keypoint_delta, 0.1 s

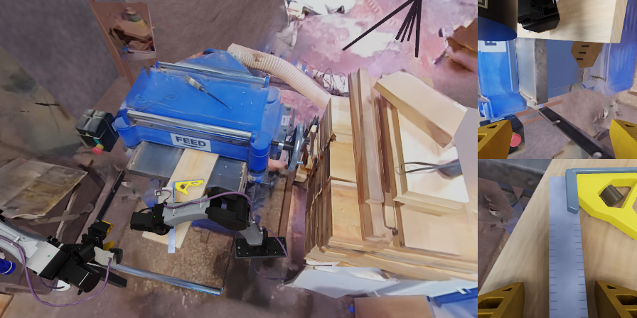R -251 1023 430, -6 69 72, 100 -1 10, 45. L -414 928 280, 37 58 73, -12 81 -58, 67. Camera 1894, 2 84 54, 100 -2 0

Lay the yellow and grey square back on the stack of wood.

R503477501498501498507500498 L500500500499504498500496503
